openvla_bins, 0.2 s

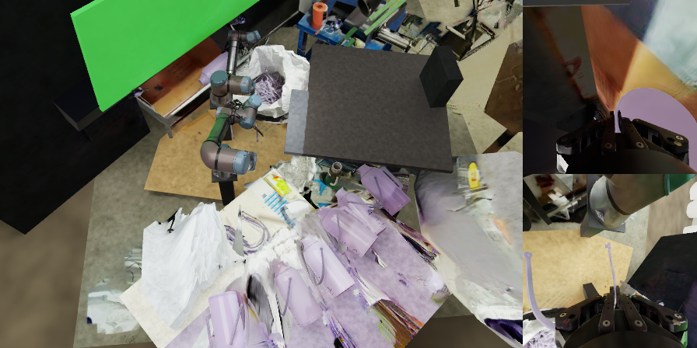R -185 -320 2439, -50 29 82, -87 -15 -48, 6. L -306 -970 3139, -89 40 19, 43 67 60, 8. Camera 2481, 1 -46 -89

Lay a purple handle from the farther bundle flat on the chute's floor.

91 127 134 131 84 88 0 128 128 128 128 128 128 1
